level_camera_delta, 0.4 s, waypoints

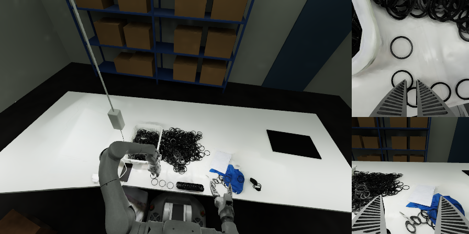R 338 1052 373, 11 37 92, 99 -1 -12, 119. L -126 1248 506, 0 100 0, 93 0 -36, 21. Camera 1280, 2 73 69, 100 -3 0

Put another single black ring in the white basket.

L502510499500500500501
